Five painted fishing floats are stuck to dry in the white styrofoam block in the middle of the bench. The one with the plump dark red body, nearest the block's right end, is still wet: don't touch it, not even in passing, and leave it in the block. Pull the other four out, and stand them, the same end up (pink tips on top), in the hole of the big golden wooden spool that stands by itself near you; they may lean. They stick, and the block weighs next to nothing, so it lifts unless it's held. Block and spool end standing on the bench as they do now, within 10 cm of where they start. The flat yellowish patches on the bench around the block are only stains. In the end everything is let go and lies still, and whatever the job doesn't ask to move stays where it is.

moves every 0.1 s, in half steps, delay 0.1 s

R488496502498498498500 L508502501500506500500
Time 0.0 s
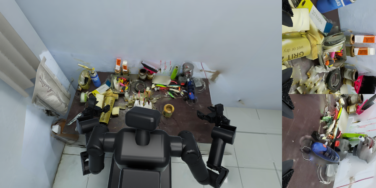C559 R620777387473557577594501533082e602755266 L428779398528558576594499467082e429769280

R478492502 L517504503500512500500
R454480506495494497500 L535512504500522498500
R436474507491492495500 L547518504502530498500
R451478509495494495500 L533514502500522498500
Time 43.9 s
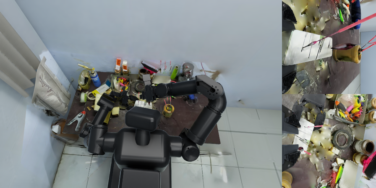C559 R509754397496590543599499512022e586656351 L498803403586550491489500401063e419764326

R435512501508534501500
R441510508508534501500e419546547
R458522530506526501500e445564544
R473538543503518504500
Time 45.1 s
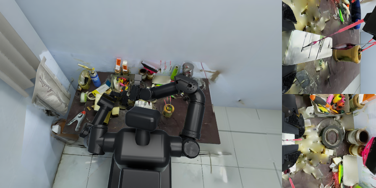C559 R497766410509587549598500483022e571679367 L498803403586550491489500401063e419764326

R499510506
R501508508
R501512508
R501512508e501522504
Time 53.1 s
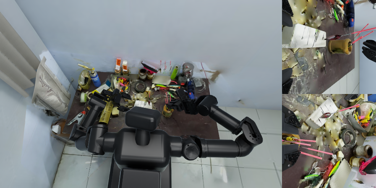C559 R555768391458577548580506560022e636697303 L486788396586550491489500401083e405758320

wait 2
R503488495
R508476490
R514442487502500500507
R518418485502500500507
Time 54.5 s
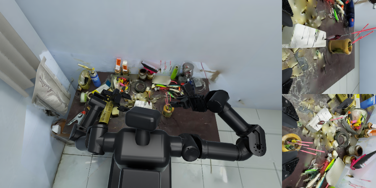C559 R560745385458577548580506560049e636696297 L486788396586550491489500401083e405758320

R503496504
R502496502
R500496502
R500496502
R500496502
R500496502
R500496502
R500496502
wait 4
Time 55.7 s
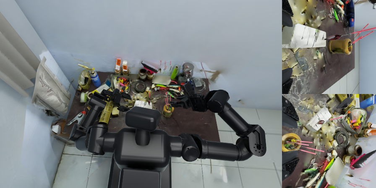C559 R560745385458577548580506560049e636696297 L486788396586550491489500401083e405758320

hold
hold
hold
hold
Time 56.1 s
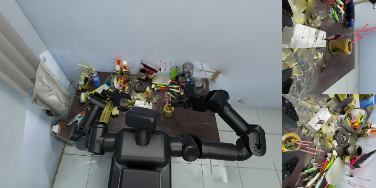C559 R560745385458577548580506560049e636696297 L486788396586550491489500401083e405758320

hold
hold
hold
hold
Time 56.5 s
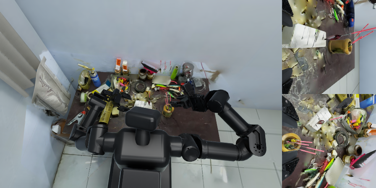C559 R560745385458577548580506560049e636696298 L486788396586550491489500401083e405758320

done
